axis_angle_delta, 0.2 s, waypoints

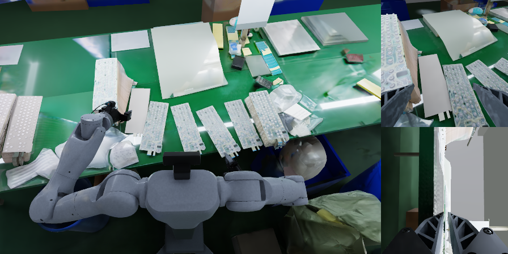R 326 -240 16, 91 40 0, 0 -1 100, 5. L 450 293 283, 76 -23 -60, -27 -96 3, 83. Camera -198 -6 1216, 51 -3 -86, -2 -100 2

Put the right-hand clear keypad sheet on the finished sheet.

right position: 0.1 -0.2 1.7; rotation: -0.65 -0.75 -0.07 0.5; gripper: 0.0
